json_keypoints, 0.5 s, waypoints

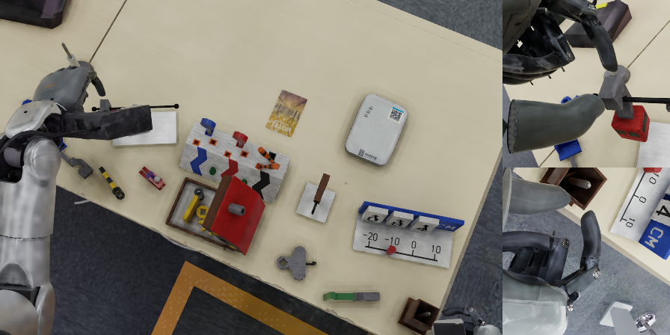R 343 -248 109, 9 76 -65, 98 4 18, 14, tips -39 152 33, -10 164 83, -19 121 31, -40 123 35, -59 115 34. L 398 423 139, 8 -14 -99, -86 -50 0, 30, tips 44 -119 88, 41 -155 120, 16 -111 61, -1 -116 67, -23 -112 66. Camera 140 -5 1228, 25 13 -96, 47 -88 0
{"right": {"points": [333.0, -338.6, 186.2, 326.8, -248.2, 105.7, 360.1, -246.9, 111.8], "thumb": [-39.2, 152.4, 33.4], "index": [-10.2, 163.7, 82.9], "middle": [-19.3, 120.6, 30.7], "ring": [-39.8, 123.4, 35.3], "little": [-58.9, 115.4, 34.4]}, "left": {"points": [388.1, 439.9, 257.4, 376.5, 410.6, 138.9, 419.5, 435.7, 139.0], "thumb": [44.4, -119.3, 87.6], "index": [40.6, -154.7, 120.2], "middle": [16.2, -110.9, 60.9], "ring": [-1.3, -115.7, 67.3], "little": [-22.6, -112.4, 66.1]}}

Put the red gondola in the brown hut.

{"right": {"points": [333.7, -338.4, 186.2, 326.5, -248.0, 105.6, 360.7, -246.7, 111.5], "thumb": [-38.7, 152.7, 33.4], "index": [-10.1, 163.1, 82.7]}, "left": {"points": [390.1, 437.1, 245.3, 379.6, 407.8, 127.0, 420.1, 431.4, 126.8], "thumb": [44.4, -119.5, 87.3], "index": [40.6, -154.2, 120.1]}}
